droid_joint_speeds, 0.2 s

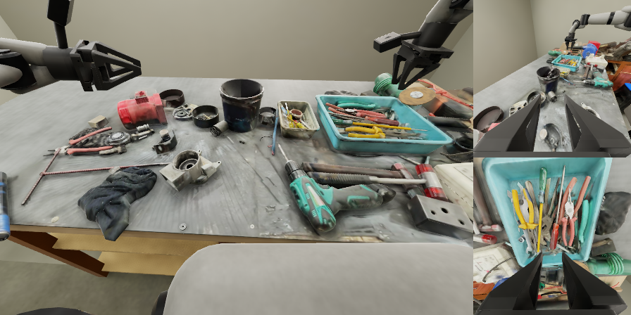R joints -96 44 -81 -45 16 -2 -90, 550 -384 157, 0 3 -100, 99 -12 -1, 33. L joints -91 82 -92 -85 90 -17 -73, 469 276 225, 37 -91 -17, -93 -37 0, 40. Torso joints 679. Base. Camera 62 61 365, 70 0 -71, 0 -100 0

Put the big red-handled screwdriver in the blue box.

[-0.17, -0.09, 0.00, 0.00, -0.05, 0.04, -0.07, 0.63, 0.00, 0.00, 0.00, 0.00, 0.00, 0.00, 0.00, 0.56, 0.000, 0.000, 0.000, 0.00]
